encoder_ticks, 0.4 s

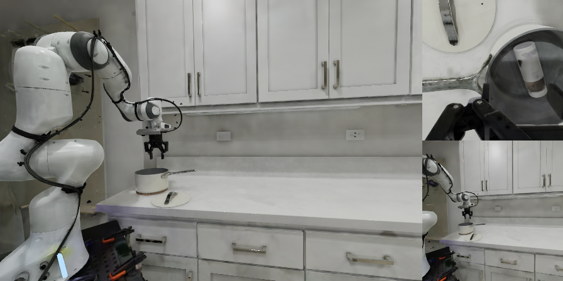R joints 85 -8 -48 -128 -8 125 -2, 424 301 206, 3 3 -100, -66 75 0, 66. Camera 58 -678 342, 62 78 -4, 78 -62 -2
3011,1959,1499,592,1961,3469,2027,66

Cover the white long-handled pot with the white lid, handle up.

2957,1898,1501,529,1907,3487,2007,66
